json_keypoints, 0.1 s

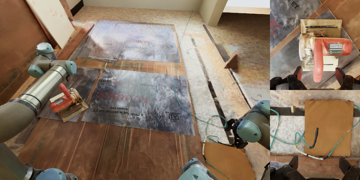R 294 -507 202, 0 0 -100, -100 0 0, 88. L 590 592 247, 12 12 -99, -73 69 0, 75. Camera -79 13 974, 67 5 -75, 9 -100 2
{"right": {"points": [294.4, -506.8, 321.9, 348.1, -507.1, 201.8, 240.5, -507.1, 201.9]}, "left": {"points": [576.2, 577.2, 365.2, 555.8, 624.7, 247.0, 624.9, 559.6, 247.0]}}

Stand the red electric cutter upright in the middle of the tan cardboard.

{"right": {"points": [294.2, -506.9, 321.8, 347.9, -507.1, 201.7, 240.3, -507.1, 201.9]}, "left": {"points": [576.2, 582.0, 342.0, 556.2, 629.6, 223.8, 624.3, 564.1, 223.7]}}
